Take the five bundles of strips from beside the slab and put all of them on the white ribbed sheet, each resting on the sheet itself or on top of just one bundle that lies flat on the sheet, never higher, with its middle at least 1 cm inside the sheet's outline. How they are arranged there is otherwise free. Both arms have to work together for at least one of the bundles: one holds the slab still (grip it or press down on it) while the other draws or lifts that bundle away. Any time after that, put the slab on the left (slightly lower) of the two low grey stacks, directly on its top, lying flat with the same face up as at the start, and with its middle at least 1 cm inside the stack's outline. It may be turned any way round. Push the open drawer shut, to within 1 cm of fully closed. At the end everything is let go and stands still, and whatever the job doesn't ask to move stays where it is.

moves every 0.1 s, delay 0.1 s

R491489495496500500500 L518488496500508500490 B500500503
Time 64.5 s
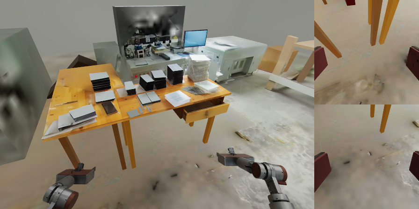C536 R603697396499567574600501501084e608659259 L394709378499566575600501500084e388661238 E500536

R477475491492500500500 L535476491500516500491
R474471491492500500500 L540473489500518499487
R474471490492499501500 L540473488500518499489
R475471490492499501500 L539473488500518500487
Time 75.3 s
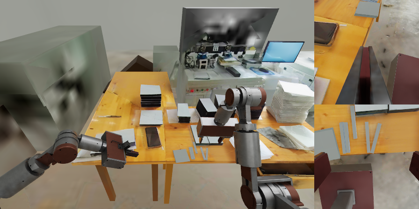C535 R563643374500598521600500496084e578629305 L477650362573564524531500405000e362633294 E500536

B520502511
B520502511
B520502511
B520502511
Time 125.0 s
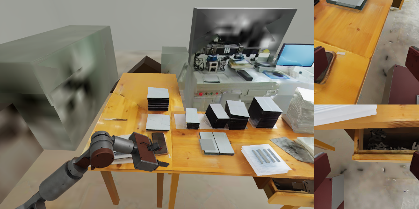C536 R662670326497586551600506497085e614660257 L508653356573564523530500405083e395647296 E500536

R532499472501502495500e510501484
R518500483500501497500e506500491
R507500493e502500497
R501500499
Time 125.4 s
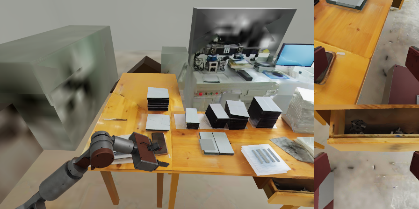C536 R672670318502586552600501495085e617661251 L508653356573564523530500405083e395647296 E500536

hold
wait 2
R501504502501500500500e496501500
R503515507504499501500e487503500
R504530513507498501500e477504499
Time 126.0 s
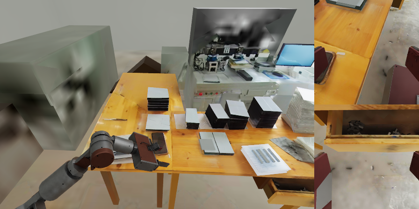C536 R673672320502584554600500496085e614661251 L508653356573564523530500405083e395647296 E500536

R503543515508499501500e468505498
R501552512508500501500e463504498
R498557508508501501500e462503498
R496556503506503500500e465501497
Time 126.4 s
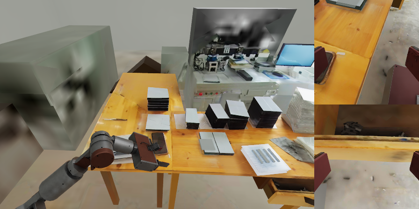C536 R675693325502577564600500498085e602663251 L508653356573564523530500405083e395647296 E500536

R493547499503503500500e472500497
R494529498e483500498
R497511500e493500499
R499502500
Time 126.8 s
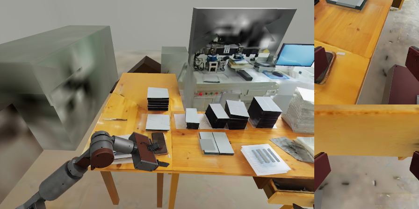C536 R673706325503575566600500495085e593663250 L508653356573564523530500405083e395647296 E500536

hold
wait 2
R500500506501501500500
R501500512
R501501513
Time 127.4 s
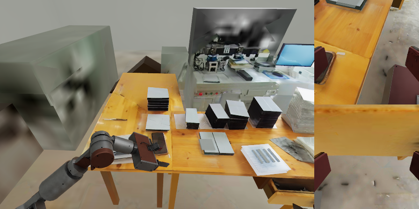C536 R673707326504574567600500494085e593663251 L508653356573564523530500405083e395647296 E500536

R501500513
R501500513
R501500513
R501500513
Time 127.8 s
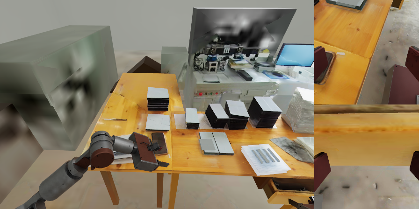C536 R672708332503574567600501494085e593662254 L508653356573564523530500405083e395647296 E500536

R501500513
R501499513
R501499513
R501500513
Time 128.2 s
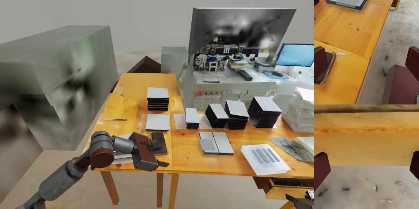C536 R673708338503574567600501494085e594661258 L508653356573564523530500405083e395647296 E500536

R501500513
R501500511
R501500509
R501499507
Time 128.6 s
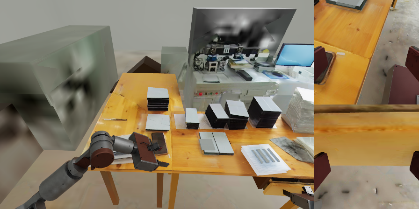C536 R673708342503574567600501494085e595661261 L508653356573564523530500405083e395647296 E500536

R500499505
R500500504
R500500503
R500496494
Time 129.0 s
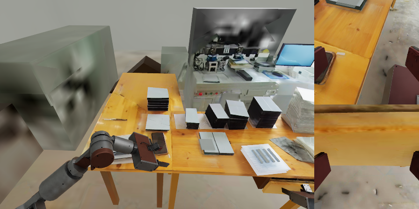C536 R673708344503574567600501494085e595661261 L508653356573564523530500405083e395647296 E500536

R500491487
R499479474
R498468465
R498465462
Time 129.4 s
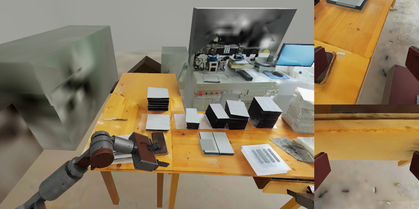C536 R673696333504574567600500494085e595662257 L508653356573564523531500405083e395647296 E500536

R498465462
R499481478
R500497495
hold
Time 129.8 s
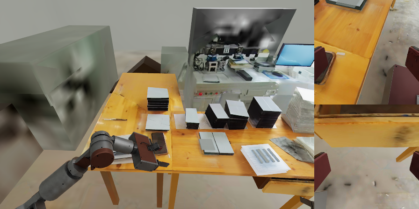C536 R672689325503574567600501494085e596662253 L508653356573564523530500405083e395647296 E500536

hold
hold
hold
hold
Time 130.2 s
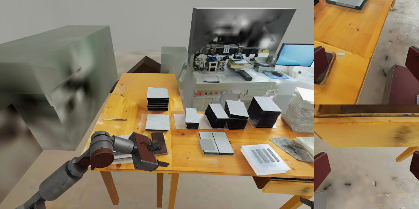C536 R672689325503574567600501494085e596662253 L508653356573564523530500405083e395647296 E500536

hold
hold
hold
hold
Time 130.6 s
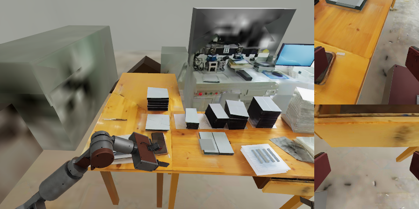C536 R672689325503574567600501494085e596662253 L508653356573564523530500405083e395647296 E500536

hold
hold
hold
hold
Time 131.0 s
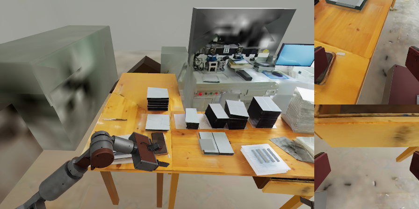C536 R672689325503574567600501494085e596662253 L508653356573564523530500405083e395647296 E500536

done
